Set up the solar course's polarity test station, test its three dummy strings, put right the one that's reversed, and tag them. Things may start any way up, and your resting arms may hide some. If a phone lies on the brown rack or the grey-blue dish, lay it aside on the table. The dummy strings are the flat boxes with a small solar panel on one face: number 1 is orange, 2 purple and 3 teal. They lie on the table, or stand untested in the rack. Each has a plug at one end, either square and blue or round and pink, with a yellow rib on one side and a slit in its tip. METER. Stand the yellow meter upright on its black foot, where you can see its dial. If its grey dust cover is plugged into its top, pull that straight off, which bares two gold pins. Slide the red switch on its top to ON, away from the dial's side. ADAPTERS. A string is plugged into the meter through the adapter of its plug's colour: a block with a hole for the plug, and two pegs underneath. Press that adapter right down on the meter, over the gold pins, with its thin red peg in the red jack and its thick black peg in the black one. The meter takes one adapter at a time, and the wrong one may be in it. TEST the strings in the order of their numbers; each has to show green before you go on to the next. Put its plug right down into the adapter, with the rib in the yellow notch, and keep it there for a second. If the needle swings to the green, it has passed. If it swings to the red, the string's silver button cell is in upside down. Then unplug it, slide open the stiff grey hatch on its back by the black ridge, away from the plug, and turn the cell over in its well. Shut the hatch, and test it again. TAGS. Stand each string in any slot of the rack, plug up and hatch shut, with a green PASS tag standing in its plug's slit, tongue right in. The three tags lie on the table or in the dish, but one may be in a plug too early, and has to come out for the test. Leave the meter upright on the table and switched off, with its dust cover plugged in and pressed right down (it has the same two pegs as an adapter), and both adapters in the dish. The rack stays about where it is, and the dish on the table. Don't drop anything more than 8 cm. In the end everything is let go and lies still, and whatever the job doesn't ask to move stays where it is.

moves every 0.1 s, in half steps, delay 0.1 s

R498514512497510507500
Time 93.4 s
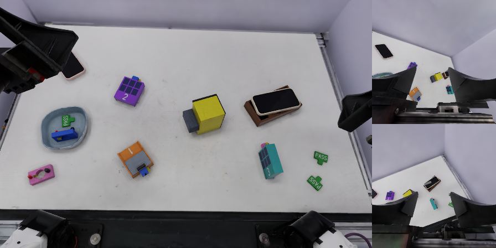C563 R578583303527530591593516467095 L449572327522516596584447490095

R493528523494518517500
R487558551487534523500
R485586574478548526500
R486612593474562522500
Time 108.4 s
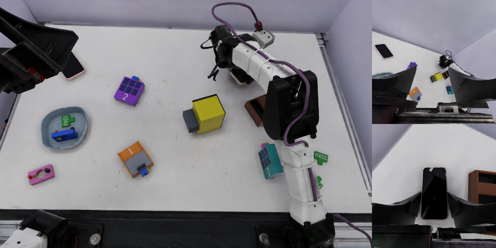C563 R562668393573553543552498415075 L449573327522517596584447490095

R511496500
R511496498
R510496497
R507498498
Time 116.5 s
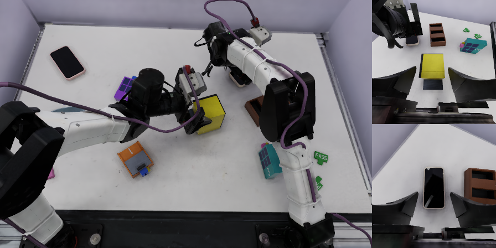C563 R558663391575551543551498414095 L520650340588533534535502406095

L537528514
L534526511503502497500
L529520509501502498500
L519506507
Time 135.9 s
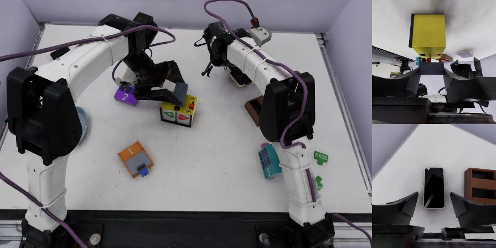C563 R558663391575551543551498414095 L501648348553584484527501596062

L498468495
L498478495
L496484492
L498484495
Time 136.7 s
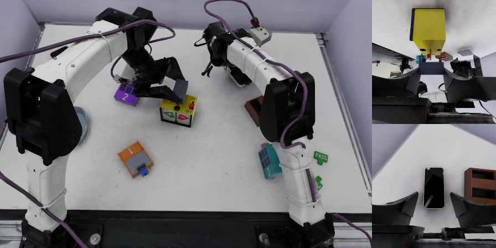C563 R558663391575551543551498414095 L501645348553584484527501596062

L500484500
L500484500
L500486500
L501488498
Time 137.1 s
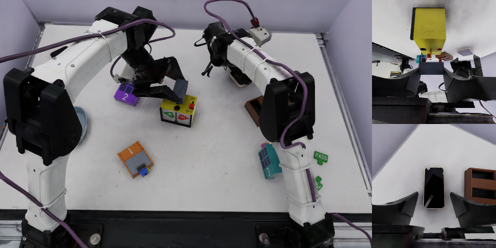C563 R558663391575551543551498414095 L501645348553584484527502596062

L498490499
L500490500
L500492500
hold
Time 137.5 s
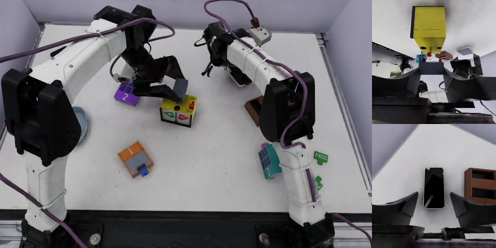C563 R558663391575551543551498414095 L501643348553583485527500596062

hold
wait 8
R501492485492494505500 L500504500
R500482470483490511500
R507452436472480517500 L488492491499502508490
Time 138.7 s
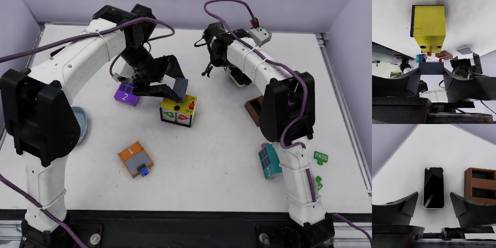C563 R558664390574552542551496414095 L501643348553583485527500596062

R508406415471472526500 L477482483498504516490
R520362390471464532500 L468458477517516534490
R530342385476458536500 L461440473539528551490
R536358375477450534500 L470440465558542567490
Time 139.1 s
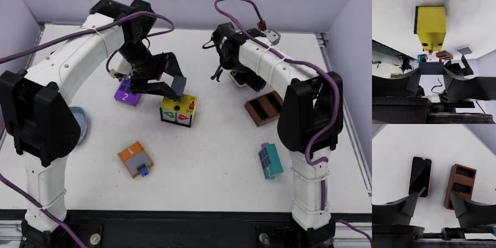C563 R560656374565565540561486422095 L499639347548587487529499596062

R536382368475444531500 L479444460572550576490
R530404364479436528500 L489456466579552581490
R526412362482430525500 L494468481583550580490
R528418357490422522500 L504484500585548581490
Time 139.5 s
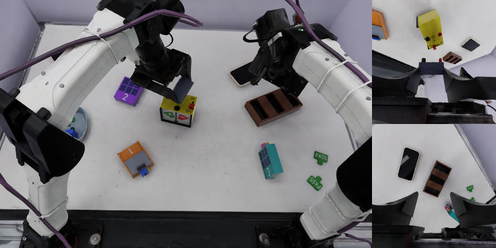C563 R568636352546577545578489438095 L501630338520598508554482582061

R527418354497418518500 L516494515588546580490
R527428354504416512500 L533512527589546580490
R524436357510416508500 L549520533592544579490
R520454377514426503500 L570536541592544575490
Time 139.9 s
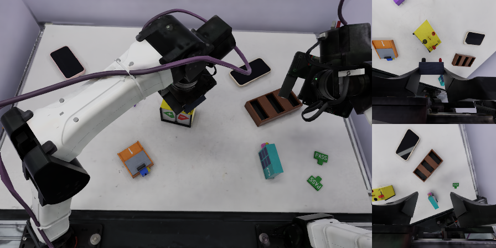C563 R575622328524579557594497465095 L507630333495591541581480555061

R516466395515436501500 L588548544590542572490
R510482427513454500500 L601588551576536565490
R509490452511470500500 L607628551561528559490
R497498480506478500500 L593646554541516543490
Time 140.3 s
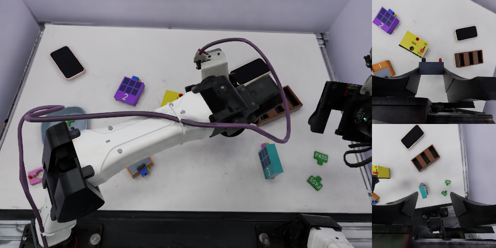C563 R582615310513573567599498484095 L522638333488569571596491525061

R491500496504482501500 L581642552528506528490
R485500505503484503500 L554608550523498513490
R486500508503486503500 L541574545522496504490
R488500508503490503500 L518546532520496503490
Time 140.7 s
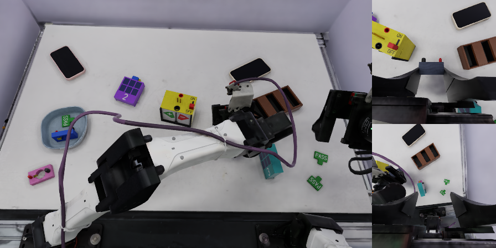C563 R583615308510573568599497488095 L533663336485563576598504517061

R490498509503490503500 L504536525519496507490
R493498508503492503500 L496526522516494508490
R495498507504494501500 L490526520515494510490
R497496507 L487528518515494512490
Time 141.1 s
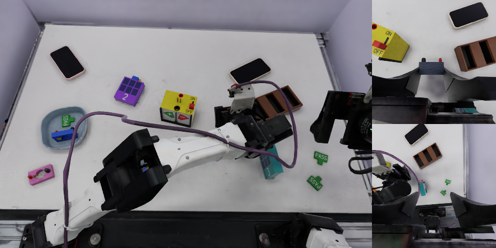C563 R582615308507573568600499491095 L536665338486562577599501517062

R497496507 L487524517515494512490
R500494506 L487522518515494512490
R500494506 L485522516513494511490
R500496504 L485520516511496511490
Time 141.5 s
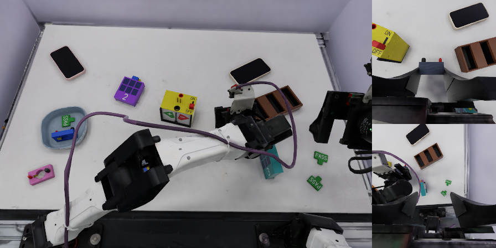C563 R581616308506573568600499493095 L536666338485561578598501518062

L489512511510496508490
L491500507509498505490
L496494505505498504490
L497496503
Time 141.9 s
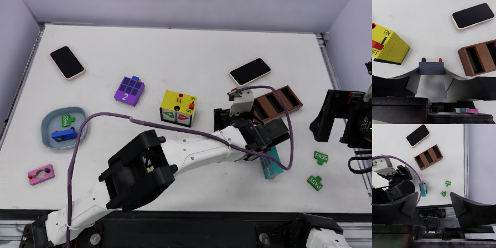C563 R582615309506572569600499493095 L535669340482557580598504519062

hold
hold
hold
hold
hold
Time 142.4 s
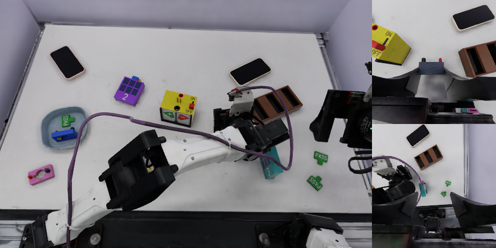C563 R582615309506572569600499493095 L534669340481556581598505520062

hold
hold
hold
hold
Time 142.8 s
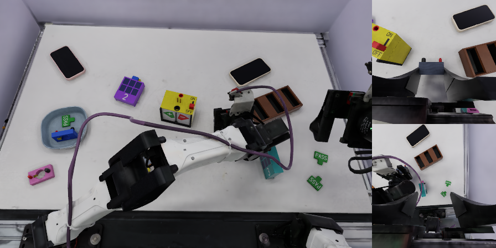C563 R582615309506572569600499493095 L534668340481556581598505520062

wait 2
L504510500499500497490
L506518500500500496490
L507526498
L507530498
L503530497
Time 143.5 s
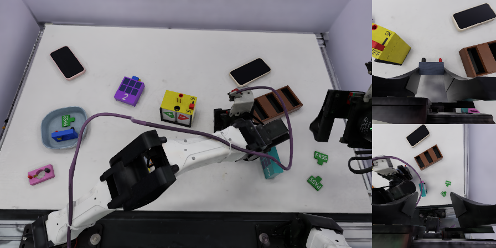C563 R582615309506572569600499493095 L534669340481556581598505520062

L499532497499500497490
L497530497
L500524496
L500520496
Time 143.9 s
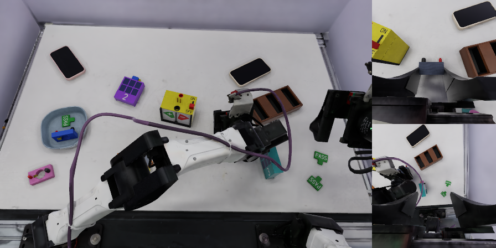C563 R582615309506572569600499493095 L535671341481556581598505520062

L498518495
L498518495
L498518495
L499514497
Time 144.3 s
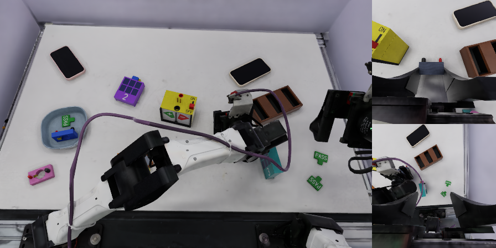C563 R582615309506572569600499493095 L534672340481556581598505520062

L501508498
L501508498
L499508497
L500508496
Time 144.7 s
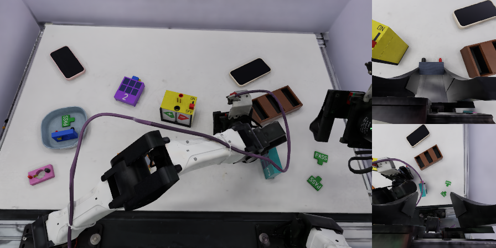C563 R582615309506572569600499493095 L535673341481555581598504520062

L500508496
L500506496
L500506496
L500506496
L500506496
L500506496
L500504496
L498502495
L497502497495502502529
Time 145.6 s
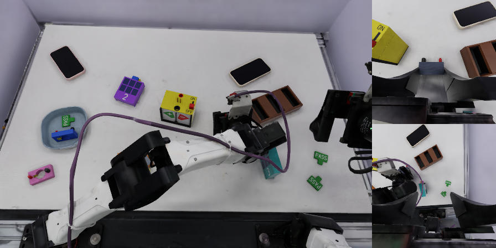C563 R582615309506572569600499493095 L535673341481555582598504520062

L497502497497502503529
L499502497497502503528
L496490505
L497490503
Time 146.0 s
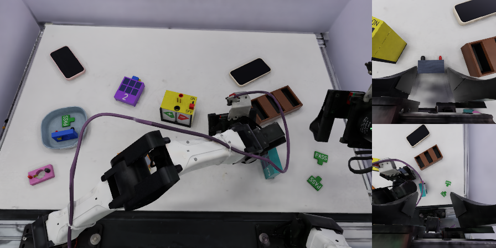C563 R582615309506572569600499493095 L535675340482558580598503519089

L497490503
L497490503
L497490503
L499490504
L495490502
L493492502500498504500
L490478492500498504500
L487466482500498506500
L495448473
L502428467
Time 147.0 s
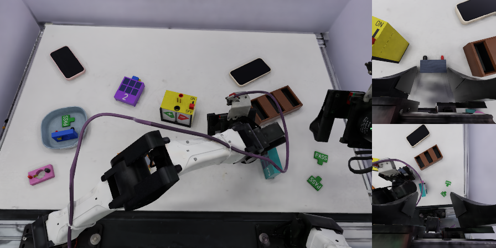C563 R582615309506572569600499493095 L533674339480558579598507520090

L501408462502500494500
L499394463501502485500
L457386473496506488490
L417376482490510488490
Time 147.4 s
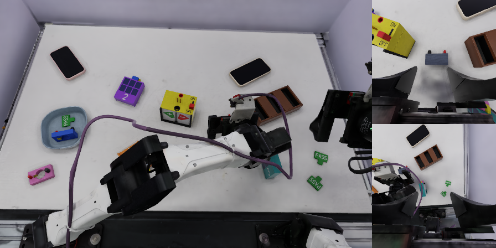C563 R582615309506572569600499493095 L531669332478560577598513517089

L381376487481514493482
L365380501475516493489
L361396506466524494473
L361414499458532497480
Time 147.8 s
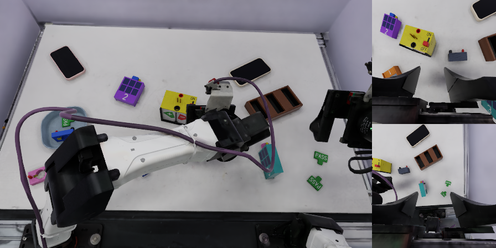C563 R582615309506572569600499493095 L510653329480568570598517510068

L386422508452542493462
L409422521445548486475
L493456542456546481482
L571484555466544477500
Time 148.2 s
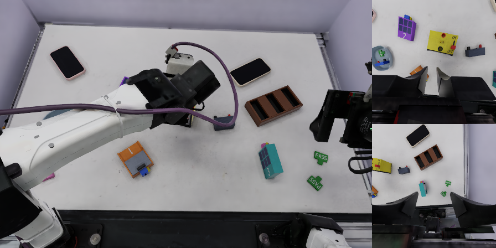C563 R582615309506572569600499493095 L489641332489584554599516495027

L623512548481536478500
L634544535487530484500
L591548519493518491500
L565530516499510491500
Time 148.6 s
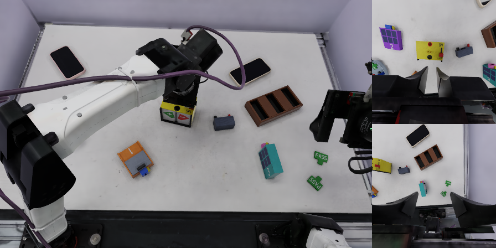C563 R582615309506572569600499493095 L501645339501591542597508479026

L541500515504504489500
L535482520509502486500
L532478518509502486500
L530480516509502486500
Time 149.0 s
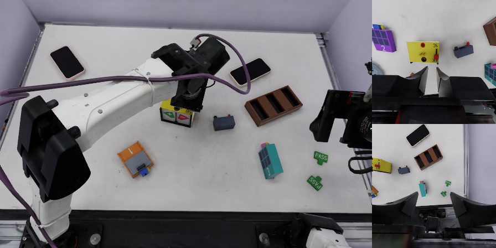C563 R582615309506572569600499493095 L504649339501592539597509476026

L530480516509502486500
L530480516509502486500
L527482514509500488500
L521484512506500489500
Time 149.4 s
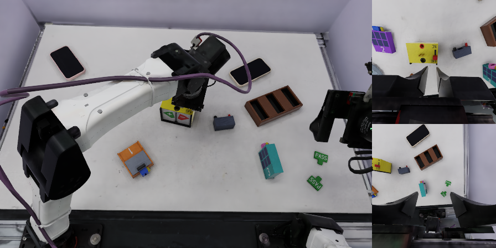C563 R582615309506572569600499493095 L505648340504591541597507476026

L512492507505500493500
L506498502
hold
L497502497
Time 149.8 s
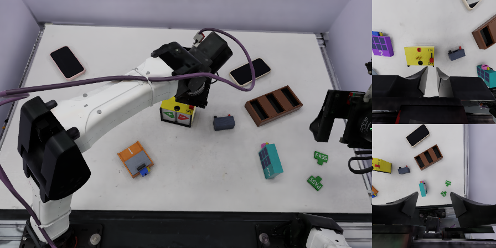C563 R582615309506572569600499493095 L508647342508590544597504475026

L495502496
L495502496
L495502496
L495502496
L495502496
L495502496
L495502496
L500514504500500500500
L504524512501500498500
L504534517
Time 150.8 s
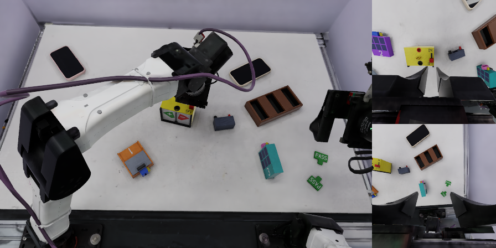C563 R582615309506572569600499493095 L508647342507590543597504475026

L507538522
L507538522
L506538519
L504536518500500500500
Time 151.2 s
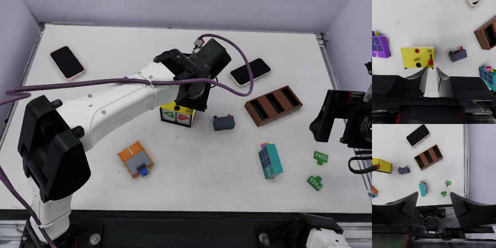C563 R582615309506572569600499493095 L509651342508590543597503475026

L500536517
L500528517
L498524516
L497522514
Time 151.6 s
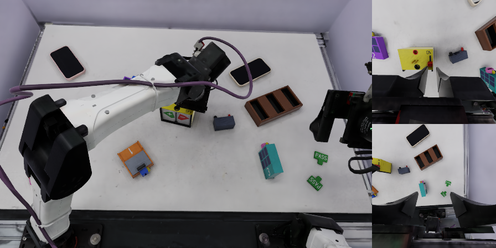C563 R582615309506572569600499493095 L509654342508590544597503475026

L497520514
L497520514
L497518514
L497518514497500501474
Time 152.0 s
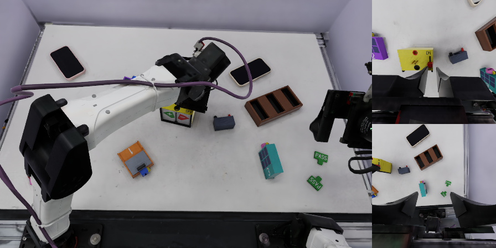C563 R582615309506572569600499493095 L509654343508590544597503475026

L496512509497500501474
L500502504500502500484
L503502499500502500488
L503500499500502500488
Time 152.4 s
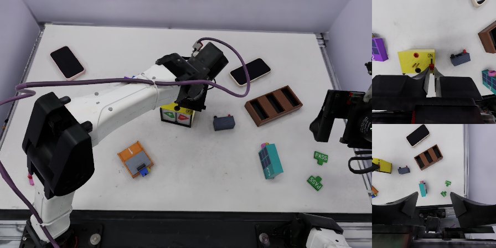C563 R582615309506572569600499493095 L508656344508590543597503476013

L503500499500500500488
L503502499
L501502498497502501490
L502502505
L504502512
L505500521
L504500523
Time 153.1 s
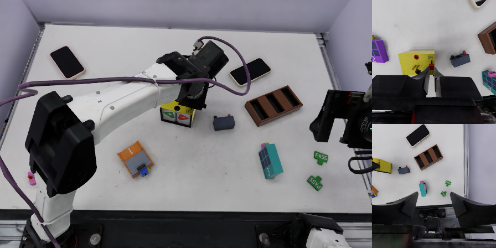C563 R582615309506572569600499493095 L509656346508590543597503475013

L506498524
L507498522498500499490
L503498514
L499498508
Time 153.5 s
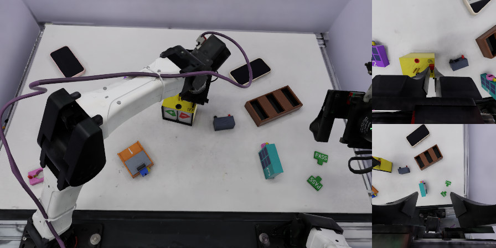C563 R582615309506572569600499493095 L511656349508590543597503474014

L497498503
L497498503
L497498503
L497498503
L497498503
L497498503
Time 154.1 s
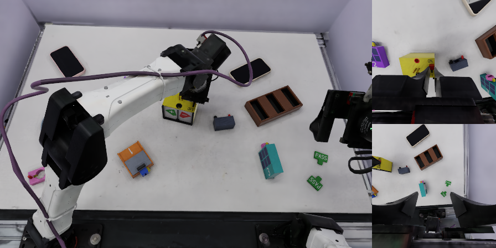C563 R582615309506572569600499493095 L511656350508590543597503474013

L497498503
L496498500
hold
hold
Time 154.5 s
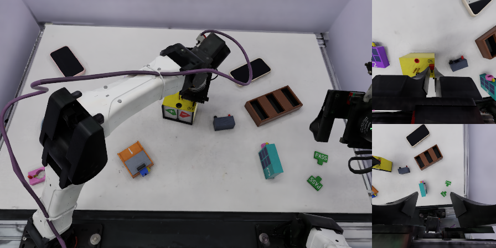C563 R582615309506572569600499493095 L511656350509590542597503474013

hold
L498500499
L500502500
L500500500500498500514
L499500502500498500514
L500500500500498500513
hold
L506494496
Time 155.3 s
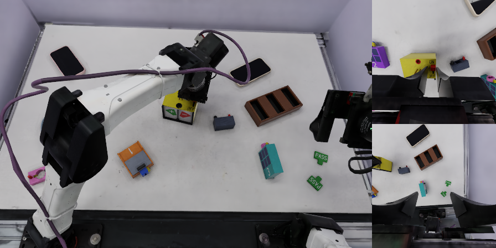C563 R582615309506572569600499493095 L510657351508590542597503475026

L506494496
L506494496
L502496494501500503500
L496498492
L492482486499500504500
L488468481498500506500
L486450474497500507500
L487432472
L477418466495498502500
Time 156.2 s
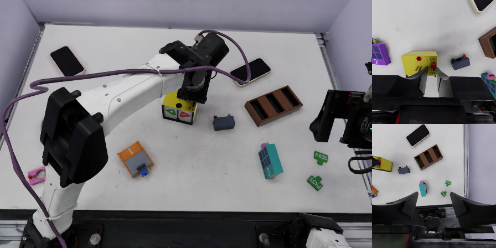C563 R582615309506572569600499493095 L509655349506592540597504475026

L463412461494494500500
L421412453485488499512
L387408447479482494512
L353420449475476493518
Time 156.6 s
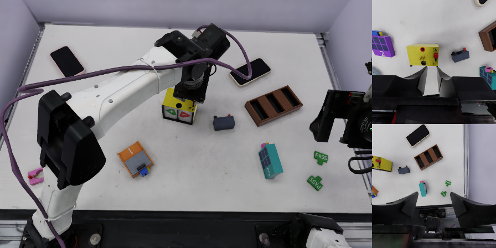C563 R582615309506572569600499493095 L505647344504594535597505477034

L327444450470472495510
L321478448467474498517
L329498444464476499510
L333512444464480499516
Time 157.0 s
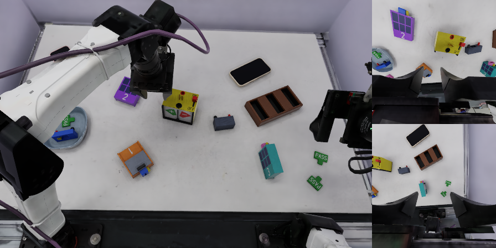C563 R582615309506572569600499493095 L479639340501597524600500494053

L336514447466484500510
L335518449470488500516
L337522452473490498510
L340530455477492498508
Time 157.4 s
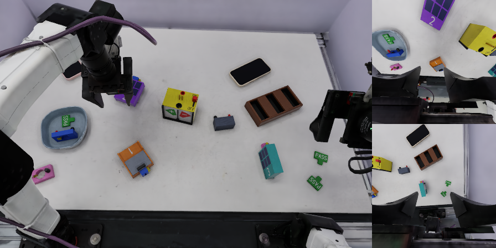C563 R582615309506572569600499493095 L452643335498600507600502510072

L342536460481494499500
L353548466487498500500
L362554474494500498500
L393560479499502497500
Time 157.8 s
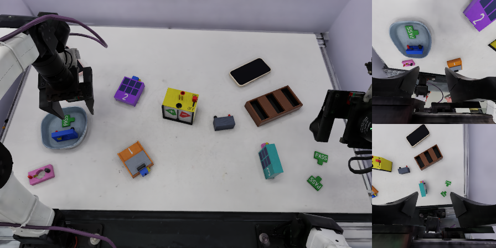C563 R582615309506572569600499493095 L426650330497600495598504520076

L416560484503504497500
L455552483501506496500
L479544482499506497500
L498526489500506496500
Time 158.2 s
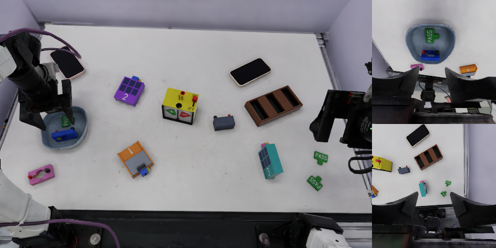C563 R582615309506572569600499493095 L413659326497600493597504524076

L501516492500506496500
L503508493
L502508490
L502508488
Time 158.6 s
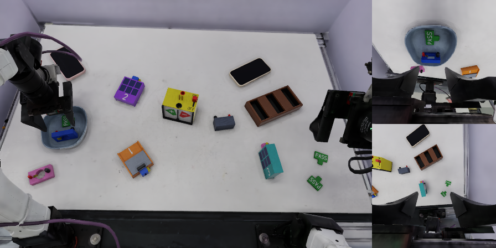C563 R582615309506572569600499493095 L413661327497600494597504522076

L502508488
L502506488
L500502494
hold
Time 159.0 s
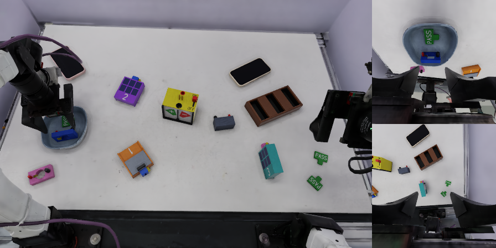C563 R582615309506572569600499493095 L413662325499600492598503521076

hold
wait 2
L497504503504500501500
L493512506506500502500
L492516504
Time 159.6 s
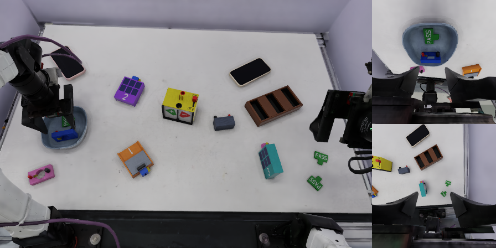C563 R582615309506572569600499493095 L413662325499600492598502520076

L491516501504500501500
L493508502
L497502503
L497498507
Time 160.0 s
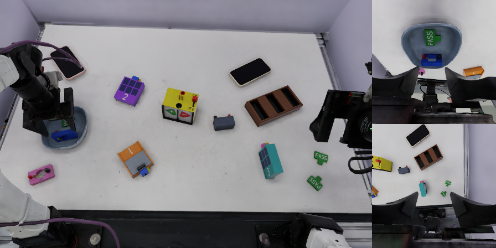C563 R582615309506572569600499493095 L412665324499600493598502521076

L498498510504500501500
L498508512506500502500
L498516512506500502500
L498528510
